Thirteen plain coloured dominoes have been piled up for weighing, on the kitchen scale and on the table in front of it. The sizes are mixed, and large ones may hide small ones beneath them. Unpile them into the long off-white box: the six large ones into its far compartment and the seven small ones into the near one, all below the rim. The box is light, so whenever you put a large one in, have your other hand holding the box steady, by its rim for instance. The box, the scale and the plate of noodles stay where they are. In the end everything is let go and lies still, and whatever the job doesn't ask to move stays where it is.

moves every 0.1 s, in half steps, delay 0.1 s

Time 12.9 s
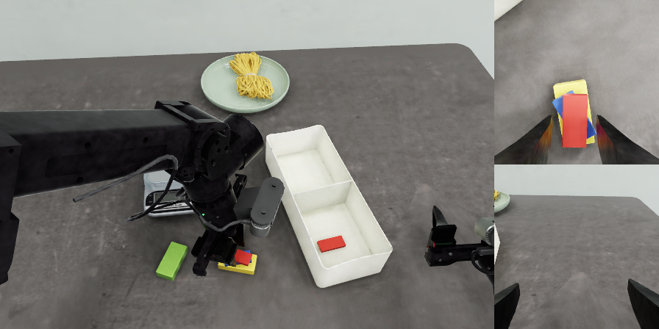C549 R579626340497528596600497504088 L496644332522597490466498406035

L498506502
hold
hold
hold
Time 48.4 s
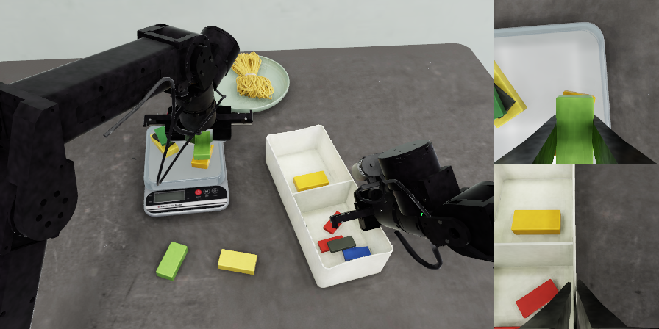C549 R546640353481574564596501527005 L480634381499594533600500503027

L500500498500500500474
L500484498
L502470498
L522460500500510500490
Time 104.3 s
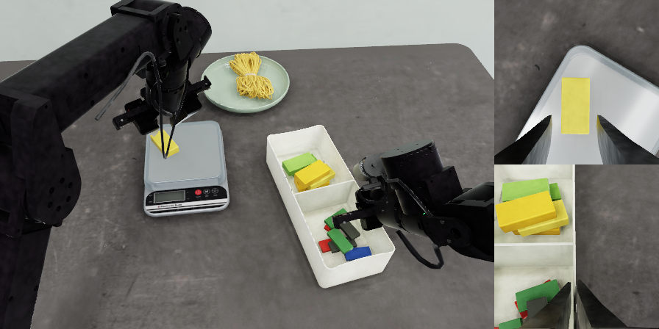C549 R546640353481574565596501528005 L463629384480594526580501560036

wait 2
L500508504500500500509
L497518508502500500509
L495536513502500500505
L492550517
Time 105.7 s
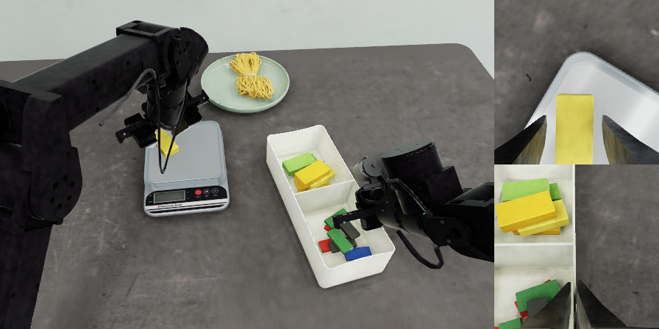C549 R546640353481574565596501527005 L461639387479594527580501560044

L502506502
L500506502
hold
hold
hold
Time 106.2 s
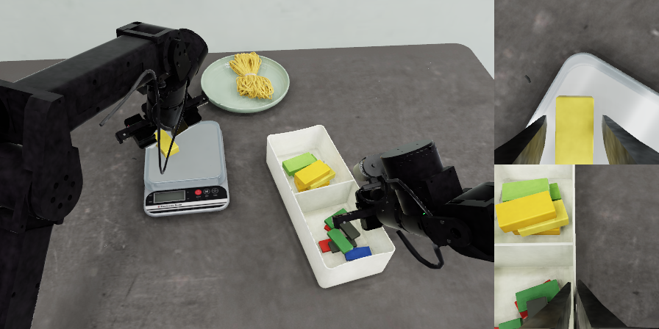C549 R546640353481574565596501527005 L461640387479594527580501560044

hold
L502500498498502500460
L502500498498502500460
L502500498500500500471
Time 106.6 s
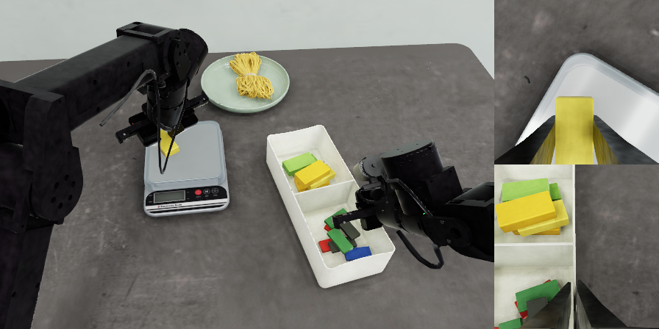C549 R546640353481574565596501527005 L461640387479594526580501559028

L500500498500500500473
L500500498500500500473
L500500498500500500473
L502486498
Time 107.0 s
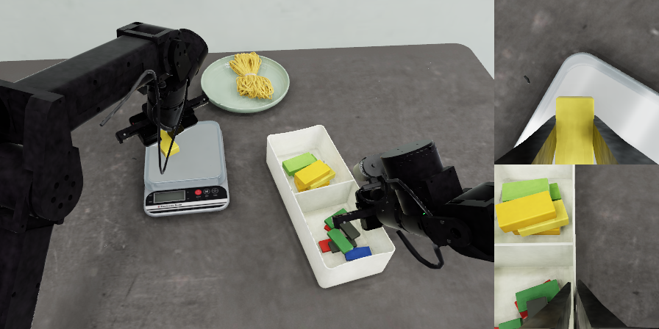C549 R546640353481574565596501527005 L461640387479594527580501559028

L502472498
L518458498498514502490
L537456494498528502490
L564472489495552506490
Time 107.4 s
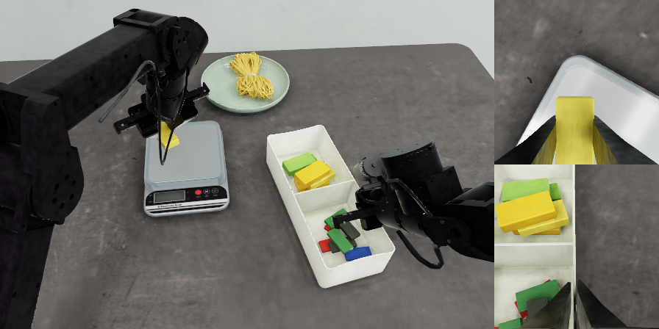C549 R546640353481574565596501527005 L463633388481594528584501554028

L590484484495572510490
L594488486497582512490
L588492489499586512490
L583492495501588512490
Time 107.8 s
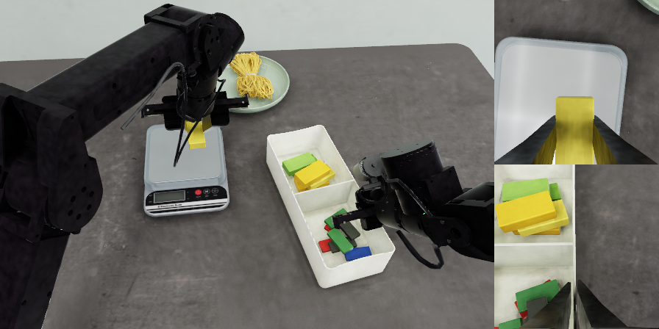C549 R546640353481574565596501527005 L481631384490594531599508507028

L577492498503586510490
L579492496505586511490
L581492495507588509490
L583490495507588509490
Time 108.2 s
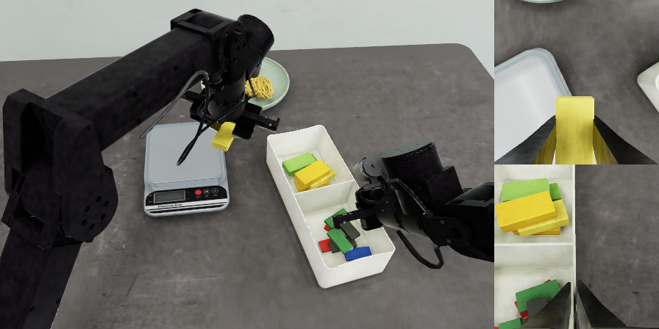C549 R546640353481574565596501527005 L493630383500594534591514461028

L589490494509588507490
L594492488510588505490
L600490489512590503490
L596498488512576497490
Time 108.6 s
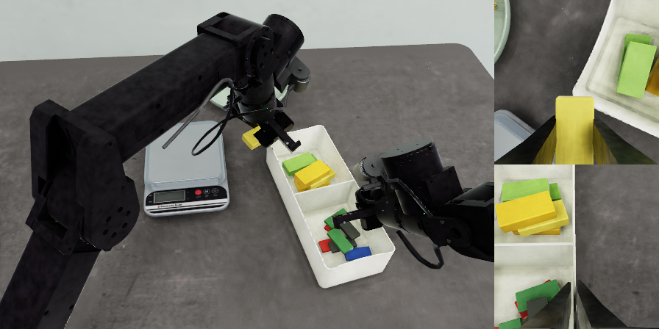C549 R546640353481574565596501527005 L509628382516593534556520420028

L586508485511564495490
L561530495506536497490
L538548500502516500490
L518548502500504502490
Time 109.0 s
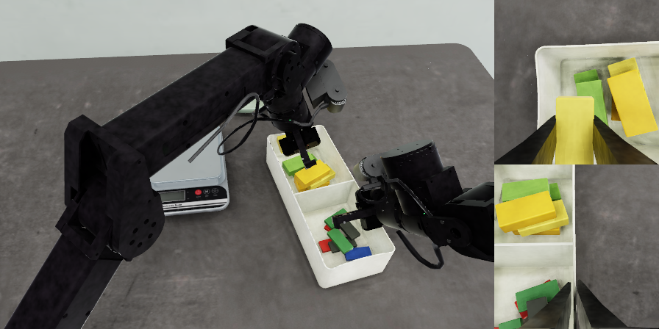C549 R546640353481574565596501527005 L524633379527591530525524406028

L508540503500500504490
L505520507
L505512507
L506504505
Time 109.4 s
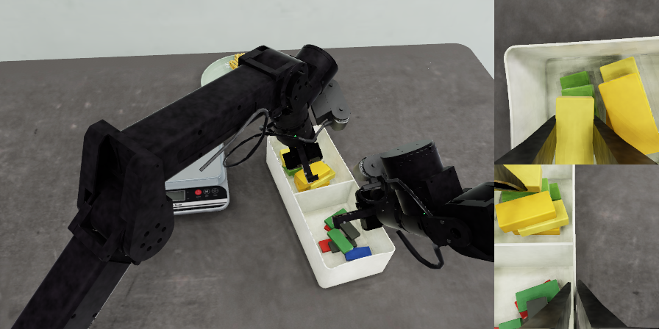C549 R546640353481574565596501527005 L524639379524592530524524406028

L504500504
L504496504
L506494503
L506496503
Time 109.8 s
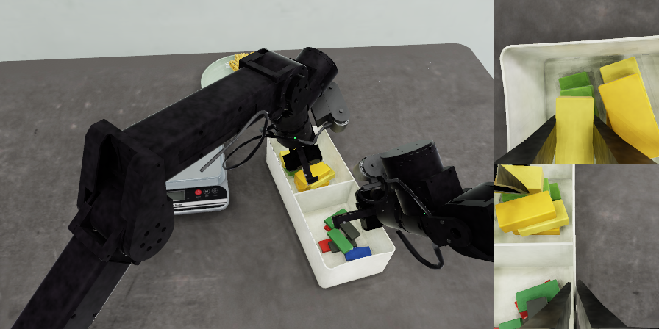C549 R546640353481574565596501527005 L524640379524592530524524406028

L504496504
L504496502
L504496500
L502496500
hold
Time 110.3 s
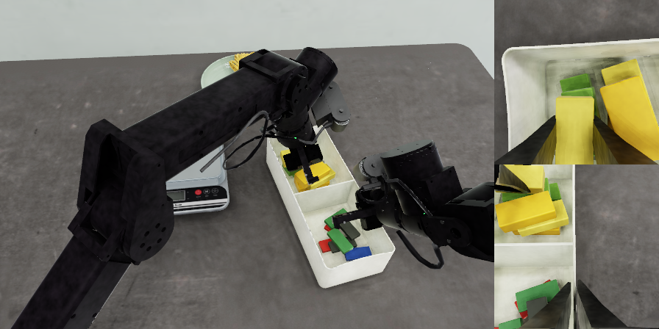C549 R546640353481574565596501527005 L525640379525592530525524406028

L502496500
hold
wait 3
L500500500500500500514
L500500500500500500508
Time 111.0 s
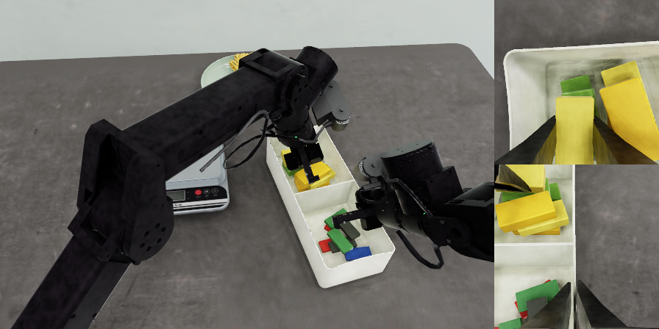C549 R546640353481574565596501527005 L525640379525592530525524406029

L500500500500500500505
hold
hold
hold
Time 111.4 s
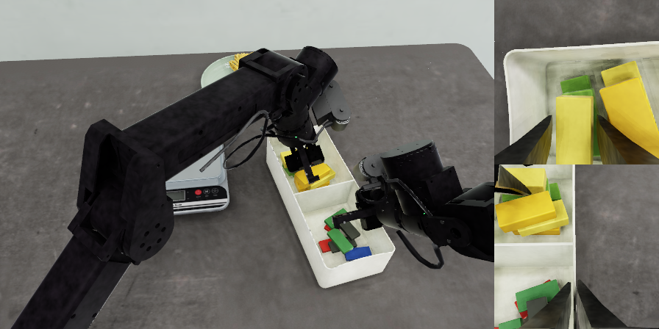C549 R546640353481574565596501527005 L525640379525592530525524406035

L496488496
L493476491
L480444478498500500500
L468424464496500500500
L451410450481498494500
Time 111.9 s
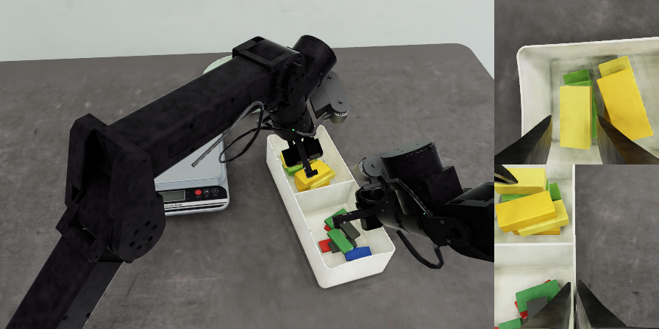C549 R546640353481574565596501527005 L522629376526592530524524406035

L440408441467496488500
L436428443463494490500
L446442446467496490500
L464466460476498495500
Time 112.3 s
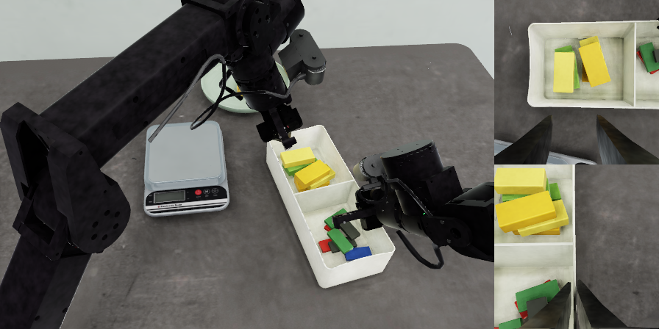C549 R546640353481574565596501527005 L511612368533593515529504404035

L479480470486500498500
L490494483492500499500
L495500491
L499504494
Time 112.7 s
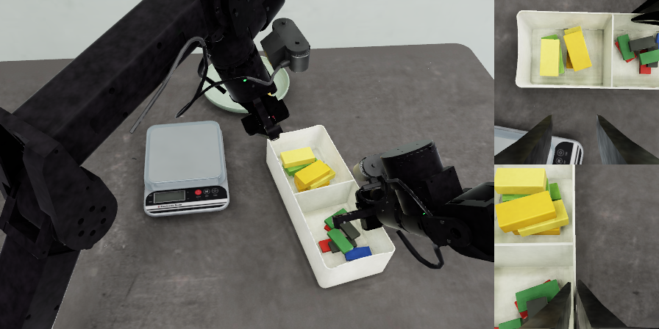C549 R546640353481574565596501527005 L509609364535593509529499404035

L500504496
hold
R502488496500500500533
R505476492500500500533
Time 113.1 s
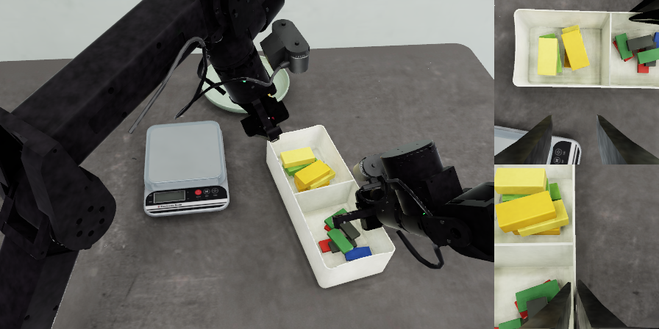C549 R547640352481574564596501527014 L509609364535593509529498404035

R521458490500500500522
R536448488
R559460492
R577478498
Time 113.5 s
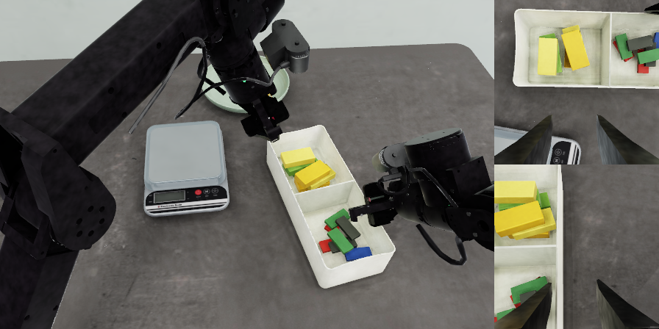C549 R555631351482574565597501525036 L509609364535593509529498404035

R578490504
R568494507500492502500
R544496505500492502500
R524494505502492500500
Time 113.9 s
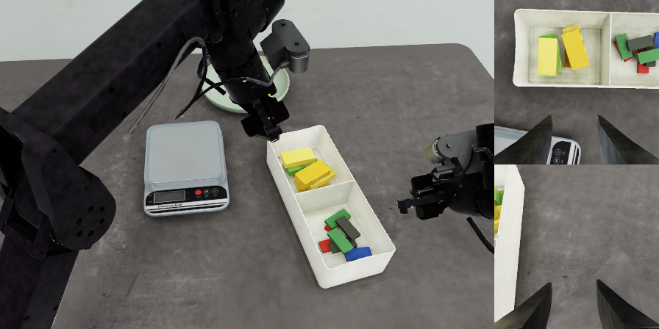C549 R569631352483575564597501524036 L509609364535593509529498404035

R506492505502492500500
R498492504502494502500
R494494503
R494494503
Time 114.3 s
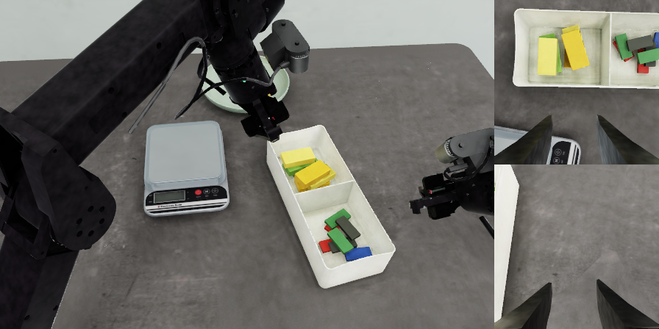C549 R571630352482575564597501526036 L509609364535593509529498404035

R494494503
R494494503
R496496502
R498498502
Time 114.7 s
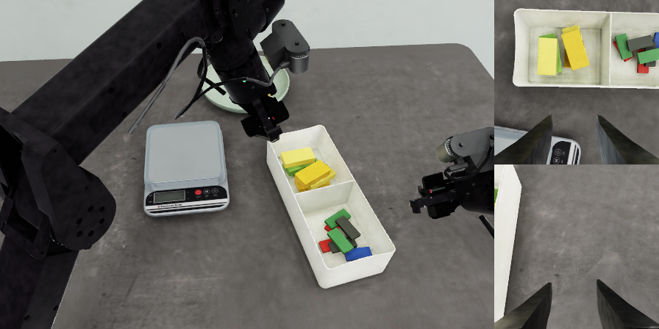C549 R571630352481574564596501527036 L509609364535593509529498404035

hold
hold
hold
hold
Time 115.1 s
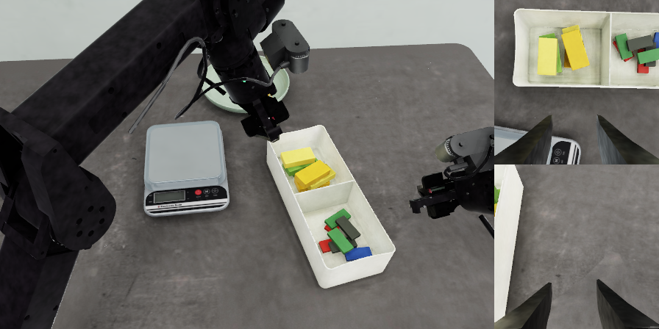C549 R571630352481574564596502527036 L509609364535593509529498404035

hold
hold
hold
hold
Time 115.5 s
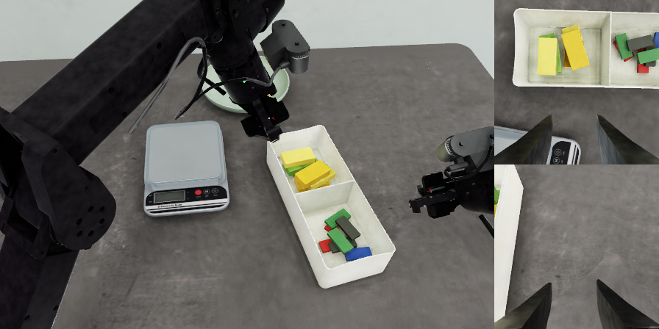C549 R571630352481574564596502527036 L509609364535593509529498404035

hold
hold
hold
hold
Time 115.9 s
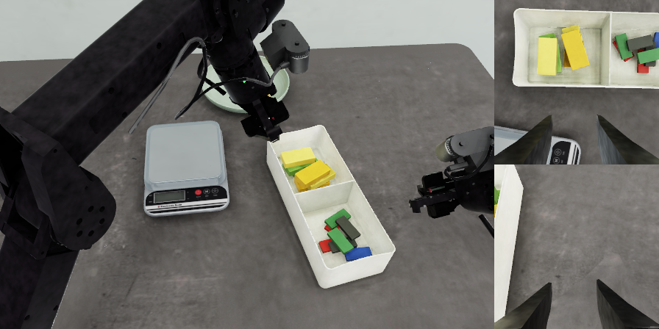C549 R571630352481574564596502527036 L509609364535593509529498404035

hold
hold
hold
hold
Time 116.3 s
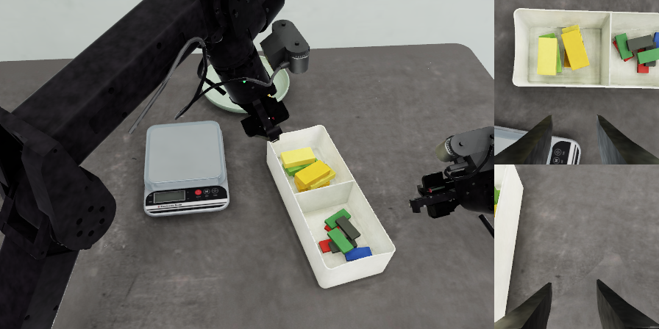C549 R571630352481574564596502527036 L509609364535593509529498404035

done
